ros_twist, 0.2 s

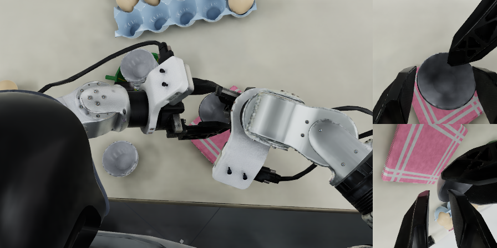R 264 -73 82, 40 41 -82, 15 85 50, 19. L 269 -45 81, 27 -82 -51, -95 -33 2, 56. Camera -17 -195 727, 36 27 -89, 12 -96 -24

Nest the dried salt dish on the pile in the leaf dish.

right_twist: {linear: {x: -0.039, y: -0.039, z: 0.073}, angular: {x: 0.00, y: 0.00, z: 0.00}}
right_gripper: {position: 0.020}
left_twist: {linear: {x: 0.024, y: 0.032, z: 0.009}, angular: {x: -0.01, y: 0.00, z: 0.11}}
left_gripper: {position: 0.045}
